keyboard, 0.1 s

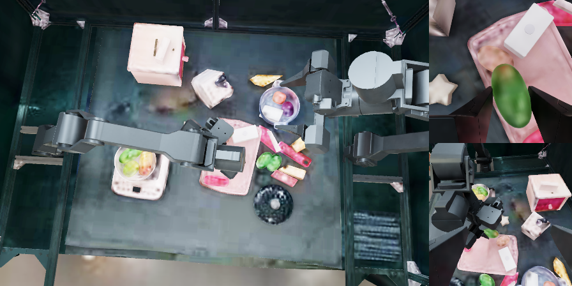R 140 575 191, -80 59 11, 14 1 99, 86. L 10 835 158, 25 92 31, 78 0 -63, 32. Camera 925, 0 98 19, 100 0 0

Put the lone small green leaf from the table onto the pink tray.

L> d4 f1 s11 e1 x7
